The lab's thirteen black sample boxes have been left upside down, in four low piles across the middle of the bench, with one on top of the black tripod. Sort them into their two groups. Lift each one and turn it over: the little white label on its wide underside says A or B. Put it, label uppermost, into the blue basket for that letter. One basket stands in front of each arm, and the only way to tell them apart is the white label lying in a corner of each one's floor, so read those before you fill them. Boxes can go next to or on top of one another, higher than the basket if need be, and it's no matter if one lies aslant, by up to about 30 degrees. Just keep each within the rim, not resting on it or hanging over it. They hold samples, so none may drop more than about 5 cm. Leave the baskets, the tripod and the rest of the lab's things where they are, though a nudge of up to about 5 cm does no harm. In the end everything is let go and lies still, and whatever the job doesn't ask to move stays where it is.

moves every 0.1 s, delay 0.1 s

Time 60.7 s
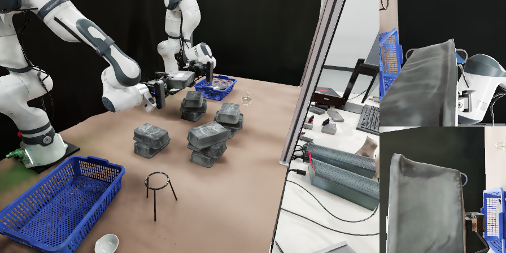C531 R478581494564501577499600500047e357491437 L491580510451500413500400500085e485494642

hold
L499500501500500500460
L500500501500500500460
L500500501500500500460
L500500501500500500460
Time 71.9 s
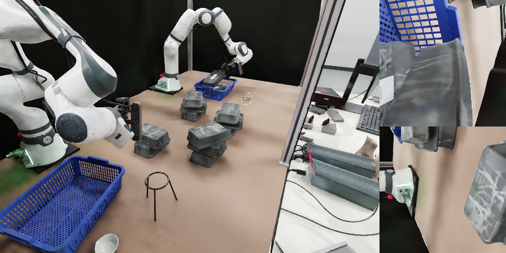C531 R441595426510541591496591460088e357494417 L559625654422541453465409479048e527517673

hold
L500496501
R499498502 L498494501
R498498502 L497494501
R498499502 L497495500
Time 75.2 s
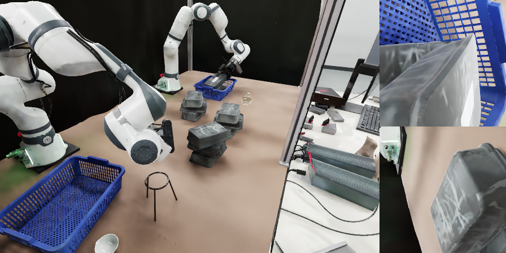C531 R455618432479540589509592462088e384516404 L560631655434564460444423468078e518507670

R528543503505482502500 L505508503508500490500
R527546507505481502500 L509500505506500493500
R525549510504481503500 L513492508504499497500
R520544510503484503500 L514490509503499499500
R510539519503487503500 L519482511
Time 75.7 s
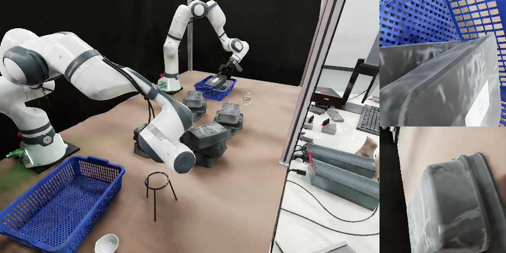C531 R463631436461537584518593467088e397534402 L563631657440572464437430465078e514504669

R499533526502490504500 L522475512
R489524529501493504500 L520463510
R485517527501495503500 L517456509
R484513524500497502500 L513456507
R485511516 L509467505
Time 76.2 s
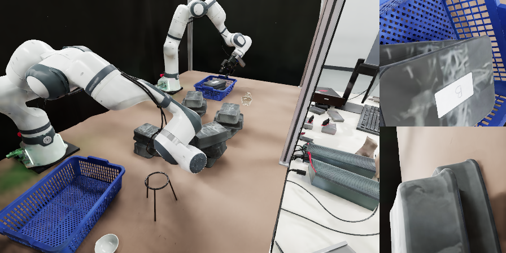C531 R463638446454535582518594471088e402543405 L568620660441572465437431465078e512503670

R484509514 L507473504
R484507512 L506477503
R484506513 L506479503
R485506513 L506481503
R486506512 L506483503
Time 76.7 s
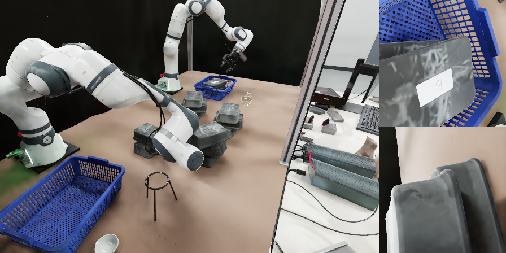C531 R460639450453535581518594470088e402541406 L569611660441573465437431465078e509500670

R488506511 L506485503
R489505510 L506487503
R489505510 L505487503
R490505510 L505487503
R491505509 L505488503
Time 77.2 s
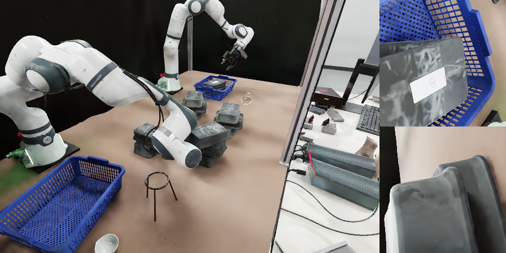C531 R458640452452535581518594470088e402539407 L570607661441573465437431465078e508500670

R492505507 L505491503
R493504506 L505494503
R494504505 L504496502
R494504505 L504496502
R495504505 L504497502
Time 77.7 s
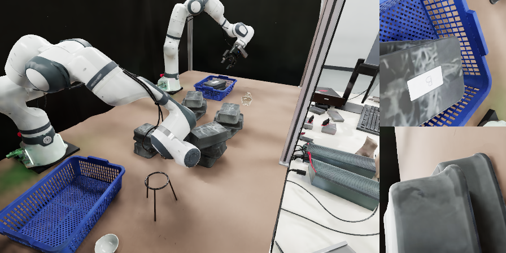C531 R457640453452535581518594470088e402538408 L570605661441572465437431464078e507499670

R497503504 L504499501
R499501502 L503502501
L503504500
R502499499 L502505500
R502499499 L502504499
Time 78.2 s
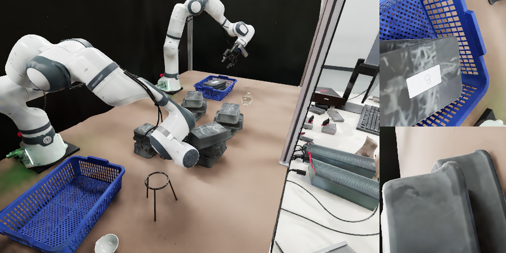C531 R456641454452534581518594471088e402538408 L571604662440572465438431463078e508500670

L501502499
hold
hold
hold
hold
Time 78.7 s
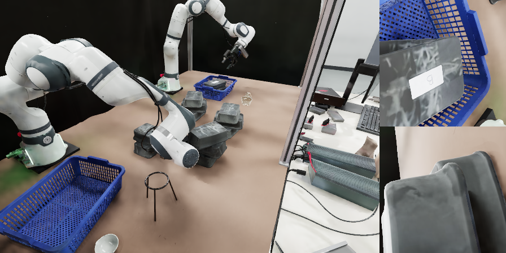C531 R456641454452535581518594470088e402538408 L571605661440572465438430463078e509501670

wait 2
R499493500500500500460
R499487501500500500460
R498481502500500500460
R497476502500500501460
R496475502500500501460
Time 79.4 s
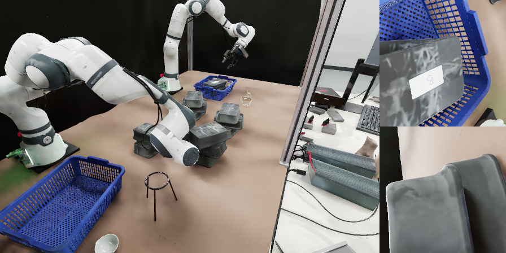C531 R457636454452534581518594471057e401535409 L571605662440572465438430463078e509501670

R496477502499500501460
R496469502499500502460
R497461502499501502460
R498455501499501502460
R499449502498504504460
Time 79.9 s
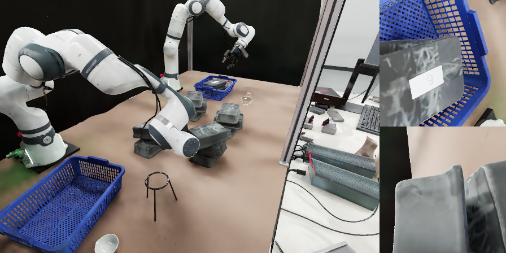C531 R457625455453535581520594471050e397528410 L571605662440572465438430463078e509501670

R499446504497506506460
R499448504497507507490
R501452507495512510490
R504457510494516513490
R505467512494519516490
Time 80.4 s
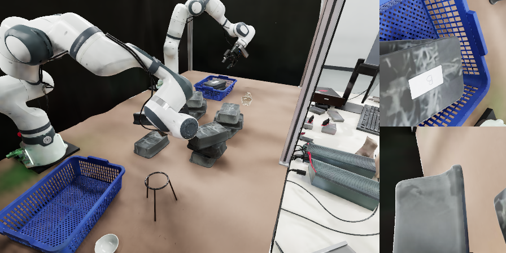C531 R460607457460535585508594465050e391518413 L571605662440572465438430463078e509500670

R507477512493521517490
R508484512493522517490
R508487511493522518490
R508487511494522518490
R508486512494522518490
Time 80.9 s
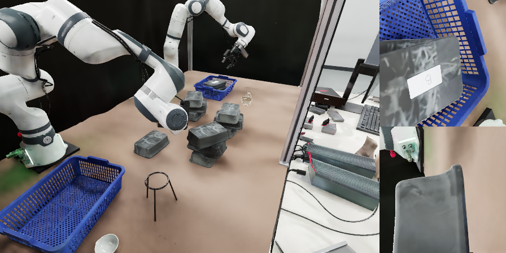C531 R464602462477534591479590461050e384510416 L571605661440572465438430463078e509500670

R509486512495522518490
R509486513495521518490
R509486513496521518490
R509486514497521518490
R509485514497521519490
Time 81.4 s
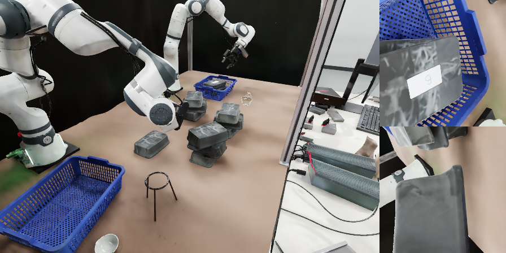C531 R469598466493534594454582467050e378504419 L571605661440572465438430463078e508500670

R509485514498521519490
R509485514498521519490
R510485515499521518490
R510485515500521518490
R510484515501521518490
